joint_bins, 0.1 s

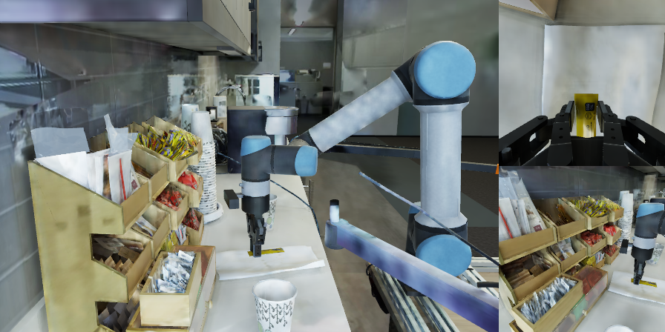R joints -191 -84 120 -125 -90 -26, 476 49 60, 0 0 -100, 27 -96 -1, 28. Camera 432 1108 542, 6 -97 -23, -100 -6 0

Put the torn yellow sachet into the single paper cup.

128 128 128 128 128 128 45
